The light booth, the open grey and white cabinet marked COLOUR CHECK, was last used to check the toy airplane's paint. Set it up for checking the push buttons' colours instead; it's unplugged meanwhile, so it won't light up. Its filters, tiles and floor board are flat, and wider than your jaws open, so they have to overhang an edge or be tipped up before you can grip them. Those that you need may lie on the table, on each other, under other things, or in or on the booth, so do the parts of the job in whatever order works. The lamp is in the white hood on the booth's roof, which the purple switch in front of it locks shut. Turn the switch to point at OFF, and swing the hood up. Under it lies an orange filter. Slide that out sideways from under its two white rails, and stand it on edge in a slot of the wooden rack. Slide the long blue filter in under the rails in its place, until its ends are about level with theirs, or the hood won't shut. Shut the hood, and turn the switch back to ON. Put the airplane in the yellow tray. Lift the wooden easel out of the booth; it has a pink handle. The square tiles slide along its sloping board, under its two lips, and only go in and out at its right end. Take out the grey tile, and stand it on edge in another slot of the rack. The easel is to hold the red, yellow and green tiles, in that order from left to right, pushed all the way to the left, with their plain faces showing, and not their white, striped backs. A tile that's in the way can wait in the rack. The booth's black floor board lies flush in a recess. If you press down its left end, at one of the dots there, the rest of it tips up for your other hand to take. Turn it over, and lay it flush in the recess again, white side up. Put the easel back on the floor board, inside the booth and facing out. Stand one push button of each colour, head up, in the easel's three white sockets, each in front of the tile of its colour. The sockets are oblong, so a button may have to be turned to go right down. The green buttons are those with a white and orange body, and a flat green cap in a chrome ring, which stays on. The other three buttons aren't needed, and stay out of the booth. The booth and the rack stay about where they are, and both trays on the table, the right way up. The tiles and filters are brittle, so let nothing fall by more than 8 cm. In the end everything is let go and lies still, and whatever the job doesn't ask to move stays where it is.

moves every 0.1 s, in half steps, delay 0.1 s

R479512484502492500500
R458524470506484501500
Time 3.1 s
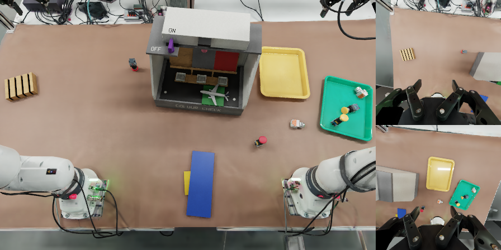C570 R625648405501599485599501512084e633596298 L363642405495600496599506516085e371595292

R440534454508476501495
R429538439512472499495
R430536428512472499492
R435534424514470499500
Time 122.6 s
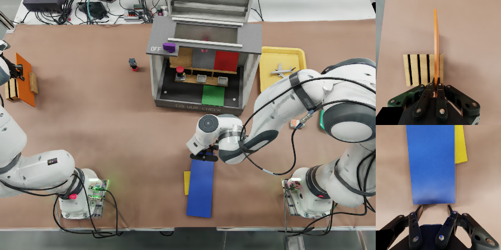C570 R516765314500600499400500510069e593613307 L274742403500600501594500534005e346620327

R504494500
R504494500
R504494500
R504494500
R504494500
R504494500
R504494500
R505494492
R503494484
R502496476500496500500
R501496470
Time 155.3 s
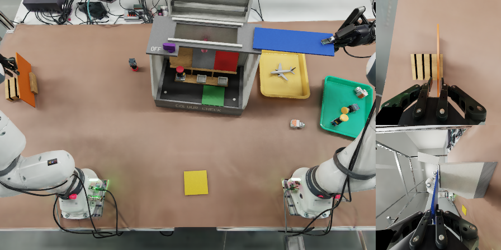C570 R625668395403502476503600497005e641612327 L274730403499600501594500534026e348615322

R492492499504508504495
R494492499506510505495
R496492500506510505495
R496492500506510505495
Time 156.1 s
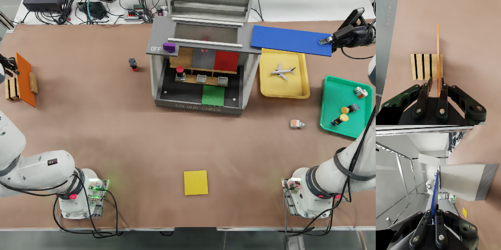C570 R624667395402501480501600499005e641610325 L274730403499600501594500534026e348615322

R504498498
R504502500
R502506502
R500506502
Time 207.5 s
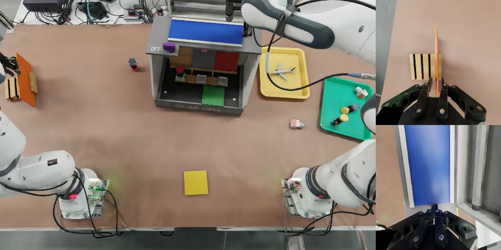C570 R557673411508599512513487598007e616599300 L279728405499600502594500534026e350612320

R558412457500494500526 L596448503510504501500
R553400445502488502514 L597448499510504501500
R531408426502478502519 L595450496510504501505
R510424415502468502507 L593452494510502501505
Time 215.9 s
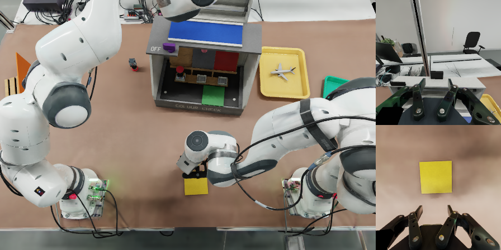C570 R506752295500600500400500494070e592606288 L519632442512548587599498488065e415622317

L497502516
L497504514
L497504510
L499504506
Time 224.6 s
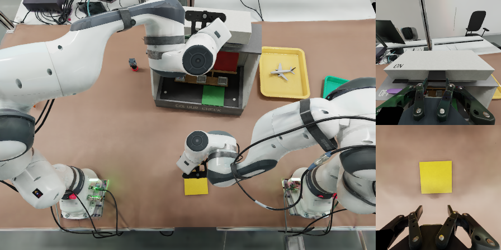C570 R506753295500600500400500494070e591606288 L513660395509563577599501488050e400600294

L501550490
L501546492
L501540494
L500532496
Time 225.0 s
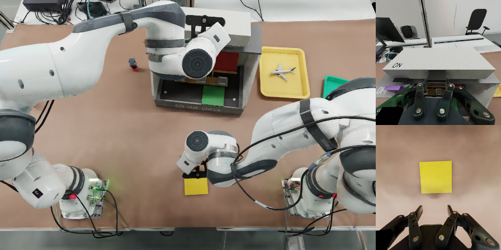C570 R506753295500600500400500494070e591606288 L513663394509564577599501488050e400600294

L502528498
L502524500
L502522500
L502522500
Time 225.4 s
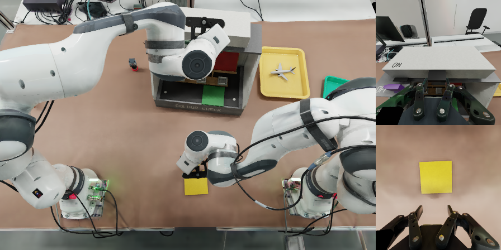C570 R506753295500600500400500494070e591606288 L513664394509564576599500488050e400600294

L502520502
L502516502
L502508504
L501502506
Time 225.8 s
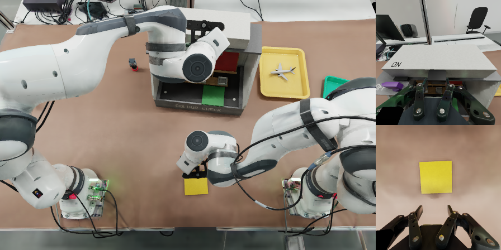C570 R506753295500600500400500494070e591606288 L513667393508564576599500489050e400601294

L501498506
L501496508
L501494508
L501494508
L501494508
L503494508
L501494508
L501494508
L501494508500500500516
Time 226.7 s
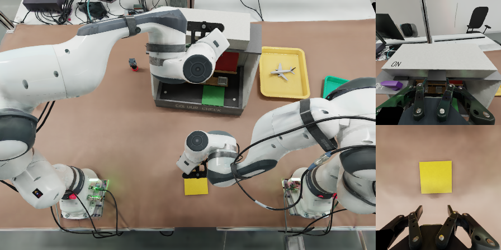C570 R505753295500600500400500494070e591606288 L513667393508564576599500489050e400601294

L501494508500500500516
L503494508500500500516
L503492506500500500512
L510488499
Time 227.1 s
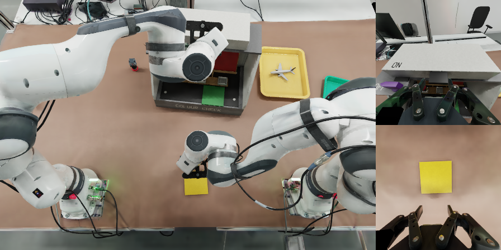C570 R505753295500600500400500494070e591606288 L511668395507565576600500490066e400601295

L515484491
L513486489
L505492492
L498496498
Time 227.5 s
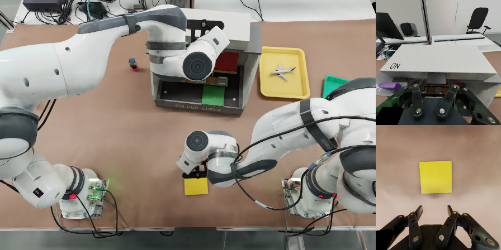C570 R505753295500600500400500494070e591606288 L514667394509565576599499489066e400601295

L494500501
L494500501
L494482479
L494464459
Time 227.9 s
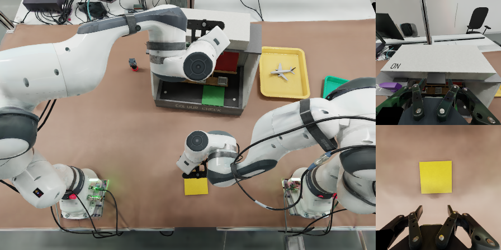C570 R505753295500600500400500494070e591606288 L513667394508564576599500489066e400601294

L487448443498506504500
L478438430495510506500
L463446442489522511494
L449460459484532517494
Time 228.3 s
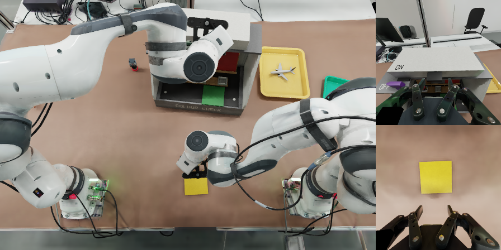C570 R505753295500600500400500494070e591606288 L514658388511565575599503483066e398599291

L446476475482538520490
L447486489480542520495
L454494496480542520491
L462496497480542518495
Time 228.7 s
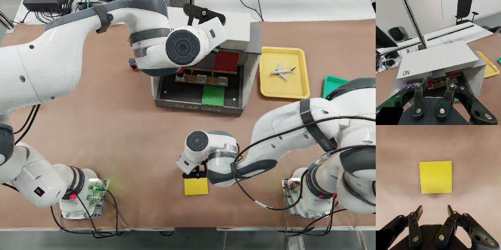C570 R505753295500600500400500494070e591606288 L509654386516573566592513463056e393597287

L468496497482542518491
L472494496482544518500
L476490496482544517492
L478486498482542517500
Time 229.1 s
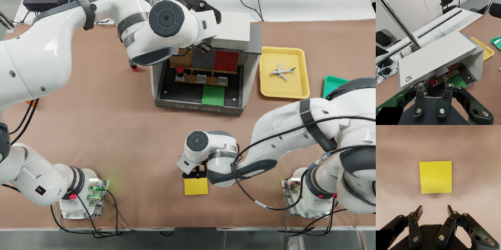C570 R505753295500600500400500494070e591606288 L505655387521581555578520441046e391596287

L474484500482542518492
L474482498480540520495
L474482498480542520492
L478482500478542520500
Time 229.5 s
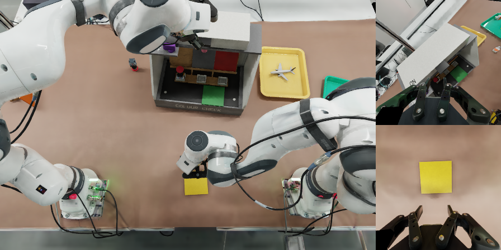C570 R505753295500600500400500494070e591606288 L500652387521588544561524424038e390596288

L478484502478542520494
L479484506476542518500
L477484506476540518500
L475484508474542518500
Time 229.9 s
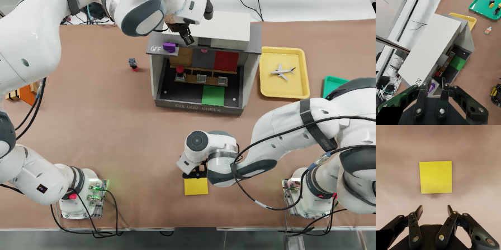C570 R505753295500600500400500494070e591606288 L494650388515594530536523410032e392598293

L473482508474542518500
L473480510473542516500
L471480513473542516500
L471482515473542514500
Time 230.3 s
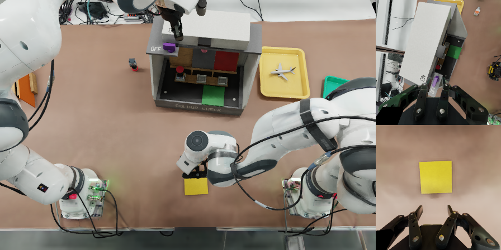C570 R505753295500600500400500494070e591606288 L486647389507598517513516402032e395601300

L470486519473540514500
L472488522471540513500
L484508519477530508500
L496526518484520503500
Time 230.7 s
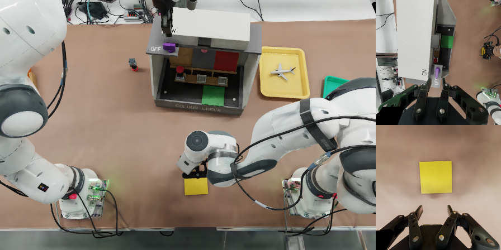C570 R505753295500600500400500494070e591606288 L479646392500600504494504400032e400606308

L505538514490514501500
L504534504494510499500
L502524496496506500500
L503518494
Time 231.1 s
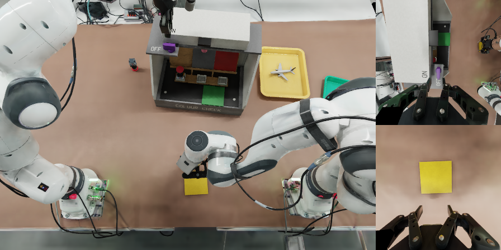C570 R505753295500600500400500494070e591606288 L480651394498600500490500401032e402609312

L503518494
L503522494
L503524494
L503524494
